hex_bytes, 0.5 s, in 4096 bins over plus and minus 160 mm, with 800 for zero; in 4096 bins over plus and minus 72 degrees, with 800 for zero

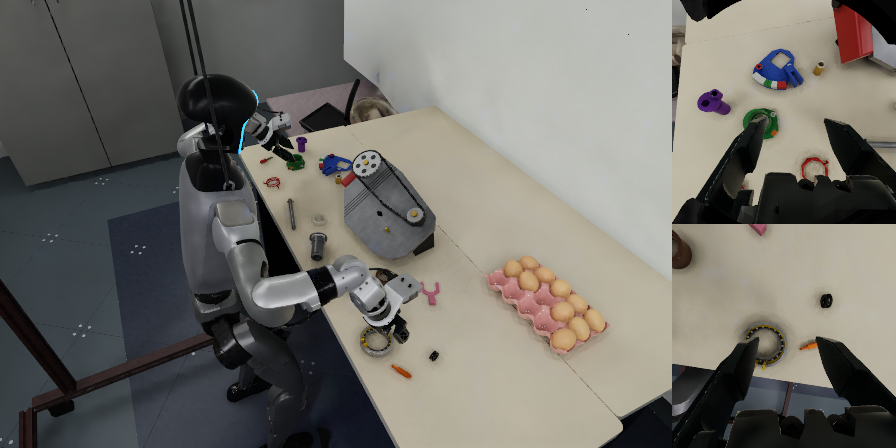R 114 787 550, 36 91 21, 61 -6 -79, 60. L -135 780 1174, 71 70 10, 15 -1 -99, 66. Camera 863, 0 67 74, 100 0 0

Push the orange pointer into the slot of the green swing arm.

78C9B18E18735756863D9800800800800800800315
